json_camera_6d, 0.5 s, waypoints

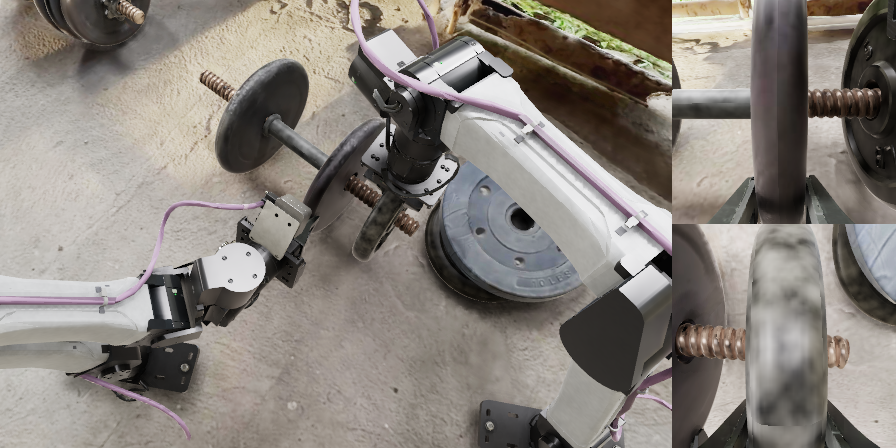R 84 -42 648, -5 35 94, 82 55 -16, 30. L -46 -9 685, 56 -59 58, 80 57 -19, 23. Camera 758, 1 -37 -93
{"right": {"position": [0.084, -0.042, 0.648], "rotation": [0.575, -0.758, 0.308, 0.817, 0.554, -0.163], "gripper": 0.030}, "left": {"position": [-0.046, -0.009, 0.685], "rotation": [0.217, -0.575, -0.789, 0.801, 0.567, -0.193], "gripper": 0.023}}

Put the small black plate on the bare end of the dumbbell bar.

{"right": {"position": [0.075, -0.047, 0.651], "rotation": [0.581, -0.750, 0.316, 0.810, 0.572, -0.131], "gripper": 0.000}, "left": {"position": [-0.041, -0.012, 0.679], "rotation": [0.194, -0.573, -0.797, 0.796, 0.566, -0.213], "gripper": 0.000}}
